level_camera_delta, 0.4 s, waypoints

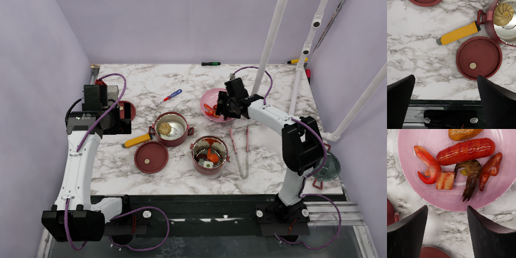R 142 892 586, -21 80 57, 97 25 1, 57. L -265 747 424, -2 82 57, 100 0 3, 86. Camera 972, 1 87 49, 100 -1 0

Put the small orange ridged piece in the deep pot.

R492502510506499503501 L500500499499500500500
